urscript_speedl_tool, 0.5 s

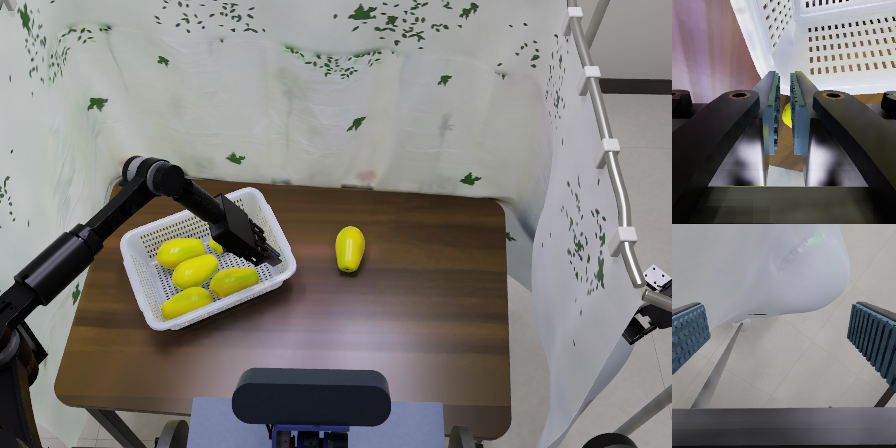R 485 1000 471, 3 95 30, 79 -20 58, 84. L -134 1284 727, 45 89 6, -27 7 96, 7. Camera 1434, 0 85 53, 100 0 0

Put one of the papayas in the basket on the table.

speedl(in_tool([0.000, 0.000, 0.000, 0.00, 0.00, 0.00]), a=5) # right
rq_move(0) # right
speedl(in_tool([0.158, 0.053, -0.034, 0.15, 0.26, 0.04]), a=5) # left
rq_move(14) # left
